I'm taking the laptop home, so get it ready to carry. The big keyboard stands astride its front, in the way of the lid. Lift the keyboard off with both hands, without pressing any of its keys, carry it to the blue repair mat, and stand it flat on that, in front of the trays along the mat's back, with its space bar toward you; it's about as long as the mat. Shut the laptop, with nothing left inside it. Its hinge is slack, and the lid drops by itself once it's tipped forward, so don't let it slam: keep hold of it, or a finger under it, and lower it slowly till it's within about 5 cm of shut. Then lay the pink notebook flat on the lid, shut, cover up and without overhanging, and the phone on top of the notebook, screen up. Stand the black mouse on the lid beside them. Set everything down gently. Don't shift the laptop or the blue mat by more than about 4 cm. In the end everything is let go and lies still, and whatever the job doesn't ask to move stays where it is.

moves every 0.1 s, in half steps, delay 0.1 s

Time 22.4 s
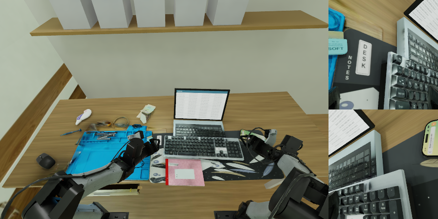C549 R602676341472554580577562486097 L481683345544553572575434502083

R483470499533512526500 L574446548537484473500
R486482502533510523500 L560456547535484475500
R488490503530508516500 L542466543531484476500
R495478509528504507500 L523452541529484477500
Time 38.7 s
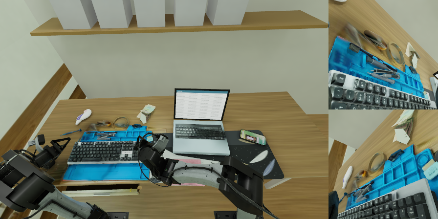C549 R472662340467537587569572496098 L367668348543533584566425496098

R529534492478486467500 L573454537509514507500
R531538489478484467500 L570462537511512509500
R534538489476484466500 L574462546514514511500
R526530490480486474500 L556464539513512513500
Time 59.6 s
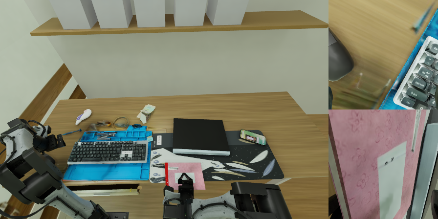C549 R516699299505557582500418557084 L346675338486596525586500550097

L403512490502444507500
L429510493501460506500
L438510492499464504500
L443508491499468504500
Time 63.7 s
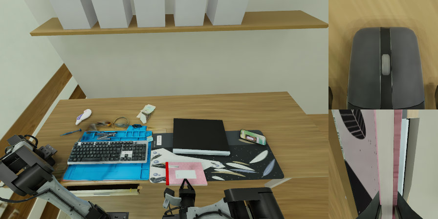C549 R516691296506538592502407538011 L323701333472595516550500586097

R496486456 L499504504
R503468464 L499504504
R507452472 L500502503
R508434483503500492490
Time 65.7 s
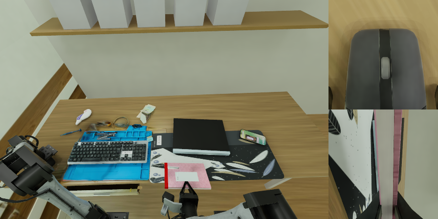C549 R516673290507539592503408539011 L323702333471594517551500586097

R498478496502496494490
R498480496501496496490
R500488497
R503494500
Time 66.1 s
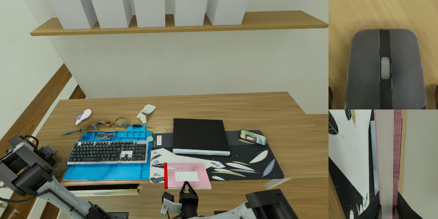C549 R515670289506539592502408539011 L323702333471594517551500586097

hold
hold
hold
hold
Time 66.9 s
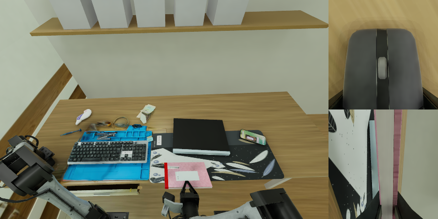C549 R517670291506540591501408540011 L323702333471594517551500586060

R542506579503504502490 L500494500500500500492
R535502581505502504490 L500490500500500500492
R522500579506500505490 L501486498
R517498582508498506490 L501474498
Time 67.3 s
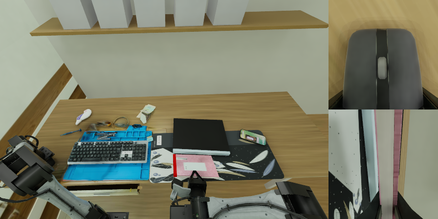C549 R528671303511543590503410543011 L323702333471594517551500586060

R515496584508498506490 L501462498
R515494584508498509490 L500452500
R507494585506496512490 L503438505
R504496585503494515490 L507424511
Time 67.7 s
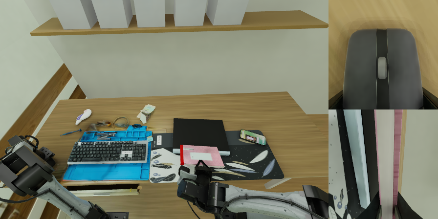C549 R537671315516541590502409541011 L325701332474595515551500586060

R502492588504494518490 L508414512505502507490
R500488590505492519490 L520412516507504508490
R501484592507490521490 L535416520505506507490
R501482592509490520490 L549424521505506507490
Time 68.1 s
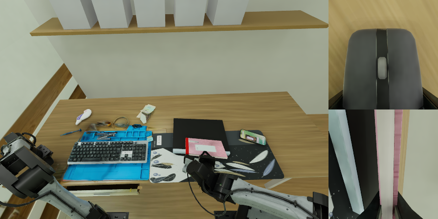C549 R545673326520544587504411545011 L328691332473595516553500585060

R500482594511488519490 L565434518503506502490
R498482596512486517490 L574444513502506501490
R500478600513486516490 L579450509500504500490
R497476597516484515490 L581454510502504501490
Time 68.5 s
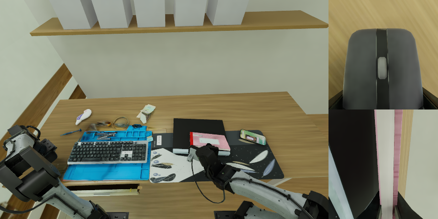C549 R552676337523548584504413549011 L340683335474595519558500581060

R491470598519484515490 L582454509500504503490
R486462598523484516490 L581456510500504503490
R483470589522484515490 L581462510500502503490
R484480579522484515490 L582470509502502504490
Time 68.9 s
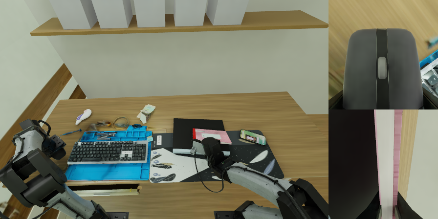C549 R556678347523550584504414550011 L354677338476595520563500578060

R483488570520484513490 L583476507502502501490
R481496556518486512490 L583480507502502501490
R480504545517488511490 L581482510502502504490
R477512535515488510490 L581486510502502504490
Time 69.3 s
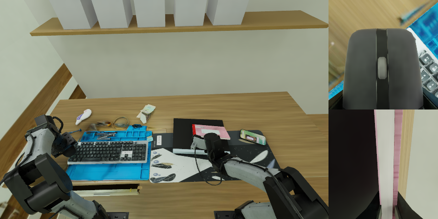C549 R557680353521547586504412547011 L369675340477595521568499574060

R480508528513488510490 L552488505
R484512520509488507490 L549488506502498504490
R484514513507488508490 L556490506502498504490
R486520512507490508490 L572492506502500504490
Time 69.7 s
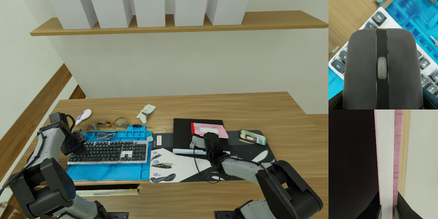C549 R556681355520544587505410544011 L380675341478595522570500571060

R488518508505490507490 L557490509
R488520508505490507490 L552488508505498504490
R489520504503490505490 L557490509505498504490
R489520504502490504490 L571492507502500504490
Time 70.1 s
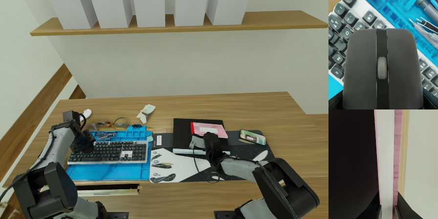C549 R556682356519543588506410543011 L391675342479595523574500568060

R489520504502490504490 L557490509
R489520504501490506490 L552490508502498504490
R489518504499490504490 L556490506503498505490
R490518503499490504490 L568490508503498505490
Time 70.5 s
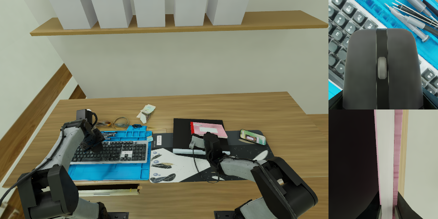C549 R556682356519542589506409542011 L403675344480595524577500564060

R490518503499490504490 L555490505
R490518503499490504490 L550492504503496502490
R492516501500492503490 L555490508503498505490
R491514498499492502490 L568490511503500505490
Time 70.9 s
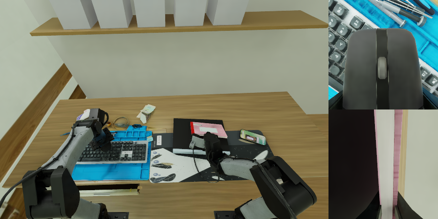C549 R556683357518541589506409541011 L414675345481595525580500561060

R491512498497494500490 L554490509
R491512498496494502490 L550490514505496504490
R491512498496494502490 L554490519503496505490
R492510497496496502490 L570490525503500505490
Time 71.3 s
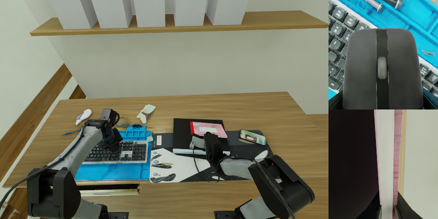C549 R556683357517541590506409540011 L425674345482595526582500557060

R494510495496496502490 L557492522
R494510495 L554492519505498504490
R494510495 L554492519503496505490
R494510495 L561492523503498505490
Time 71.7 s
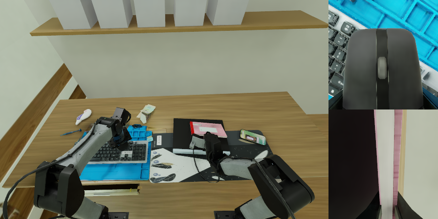C549 R556683357517541590506409540011 L436674347483595527585500553060

R495510496 L555492521
R497510498 L540494517503496505490
R498510496 L530492516503496505490
R495508496 L528492517503496505490
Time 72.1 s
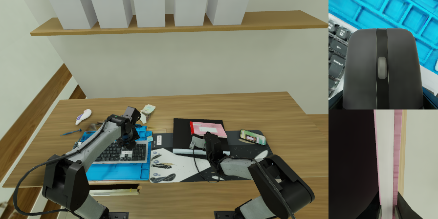C549 R556683357517540590506409540011 L445674348484595527586500550060

R495508496 L528494517503498505490
R497508498 L522494515503496505490
R497506498 L514496514503496505490
R497506498 L513494513503496505490
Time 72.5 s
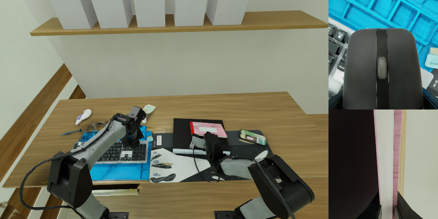C549 R556683357517540590506409540011 L450674349485595528587500549060

R497506498 L513494513503496505490
R497506498 L516494515503496505490
R497506498 L516494515503498505490
R497506498 L509496515503496505490
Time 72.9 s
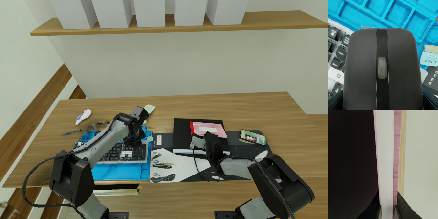C549 R556683357516540590506409540011 L453674349485595528588500548060

R497506498 L503496512503496505490
R497506498 L499494512503496505490
R498506499 L499494512503496505490
R498506499 L499494512503496505490
R498506499 L499494512503496505490
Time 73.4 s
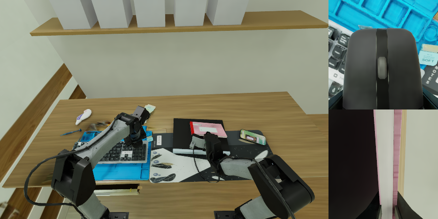C549 R556683357516541590506409540011 L453674349484595528588500548060

R498506499 L500496510502496504490
R498506499 L498498506
R498504499
R498504499
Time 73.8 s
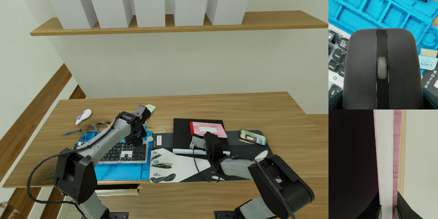C549 R556683357516541590506409540011 L453673351482594529587501550060

R498504499
R500506497
R498504499
R498508499493498499535
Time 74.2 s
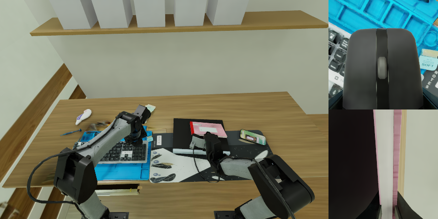C549 R556683357516541590506409540011 L453673350482594529587502550060

R498510499489498501535
R505500504486504502527
R516472518492512501500
R517480514480512499500
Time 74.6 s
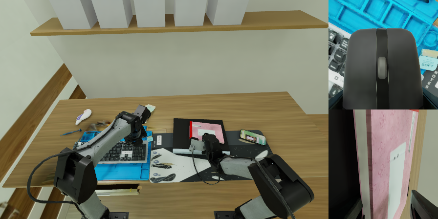C549 R553689355510554584506416554045 L453673350482594529587502550060

R518490509472512500500
R517494501472510500500 L513500503500504500490
R516498492473510499500 L525500507501506498490
R518498481481510495500 L553502511501514498490
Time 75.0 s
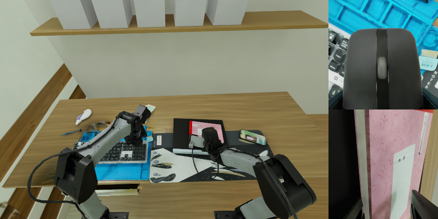C549 R552689355507568573509427567045 L454673351482594529587501549060

R518496471488510493500 L574502516501520498490
R522490466495510491500 L590502518501524498490
R523484465499510489500 L593502518500526497490
R525478469503510487500 L587500515500526497490
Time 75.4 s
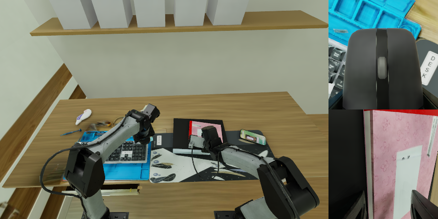C549 R551690351504574567511433573045 L467674355486594532592500540060

R529476482507512485500 L558500507498520499490
R530462491510514485500 L559502506498522499490
R531448496512514484500 L568504508498524499490
R531432496515514484500 L587504513500528497490
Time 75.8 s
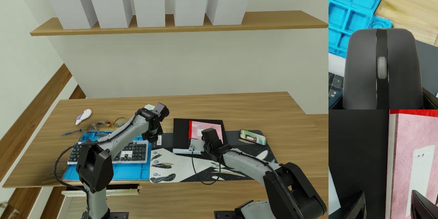C549 R550690345503578563511437577045 L477673357489593535595499532060

R532432508519514482500 L569504506497524498490
R534414522524516486500 L567506505497524498490
R533388539533516488500 L569506506498524499490
R532362553539516490500 L584508513500528497490
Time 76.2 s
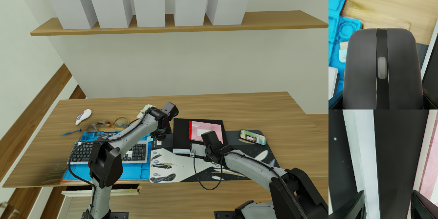C549 R552691336506585552508448585045 L489673360494593537598497522060

R528364565545514492500 L566510504498522499490
R526382567545514492500 L541510497497516500490
R542396563537516491500 L540512498497518500490
R558392566535516492500 L562516506497524500490
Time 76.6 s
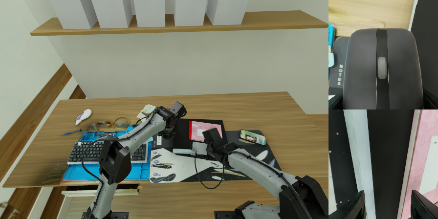C549 R552686335505586551508449586045 L497675361497593537599497514060

R569380575535516492500 L585524511500530500490
R555386572539512490500 L568524501497526500490
R541398568541508487500 L537518491496518502490
R559410570534508486500 L531520494496516502490
